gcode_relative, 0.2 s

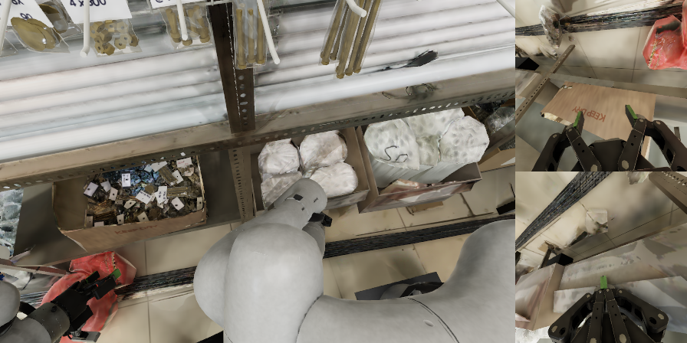R 347 -264 91, 52 -38 -77, 48 87 -10, 0. L 289 413 117, 60 -42 -68, 16 90 -41, 88. Camera 100 -10 1002, 43 -10 -90, -22 -98 0

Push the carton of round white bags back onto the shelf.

T1 G91 G1 X10.9 Y0.0 Z2.6
